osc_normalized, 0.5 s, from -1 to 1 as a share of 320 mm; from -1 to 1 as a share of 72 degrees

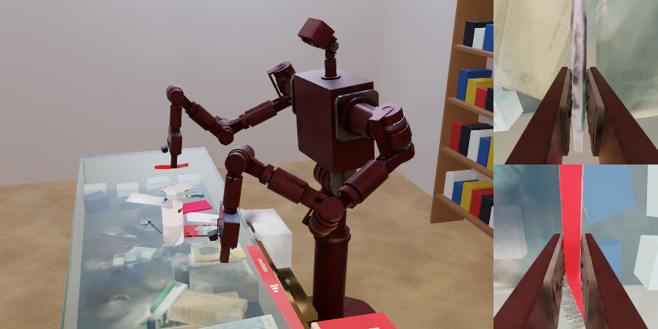R 500 -391 17, 8 0 -100, -13 -99 -1, 8. L 534 396 13, 12 -3 -99, -23 -97 0, 7. Camera 951 1743 806, -32 -88 -34, -94 34 0

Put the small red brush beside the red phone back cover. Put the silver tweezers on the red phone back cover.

[-0.012, 0.023, 0.141, -0.050, -0.015, 0.043, 1.00, -0.057, -0.063, 0.110, 0.003, 0.004, 0.013, 1.00]
